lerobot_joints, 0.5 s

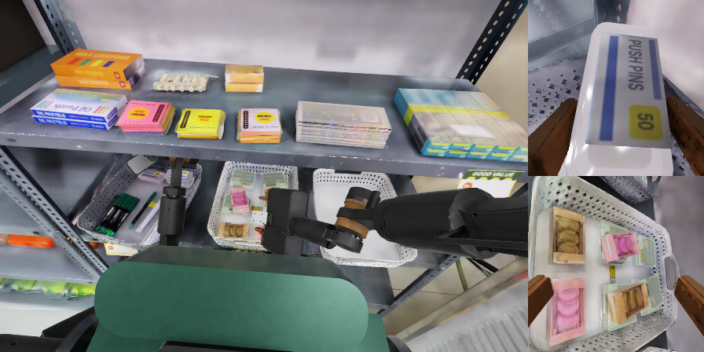R joints 62 110 112 111 -41 -21 -22, 363 -2 161, 59 51 -63, 75 -5 66, 71. L joints 30 129 -100 -76 73 94 -42, 590 403 104, 53 55 -64, 78 -61 12, 45. Camera -15 -17 697, 69 2 -72, 7 -100 4
{"right_j1.pos": 62.0, "right_j2.pos": 109.7, "right_j3.pos": 112.0, "right_j4.pos": 111.1, "right_j5.pos": -41.0, "right_j6.pos": -20.5, "right_j7.pos": -22.1, "right_grip.pos": 99, "left_j1.pos": 29.5, "left_j2.pos": 128.8, "left_j3.pos": -99.6, "left_j4.pos": -75.7, "left_j5.pos": 73.2, "left_j6.pos": 93.7, "left_j7.pos": -42.1, "left_grip.pos": 62}

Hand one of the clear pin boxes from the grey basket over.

{"right_j1.pos": 62.0, "right_j2.pos": 109.7, "right_j3.pos": 112.0, "right_j4.pos": 111.1, "right_j5.pos": -41.0, "right_j6.pos": -20.5, "right_j7.pos": -22.1, "right_grip.pos": 100, "left_j1.pos": 34.5, "left_j2.pos": 127.3, "left_j3.pos": -93.9, "left_j4.pos": -86.4, "left_j5.pos": 60.9, "left_j6.pos": 95.0, "left_j7.pos": -29.3, "left_grip.pos": 42}
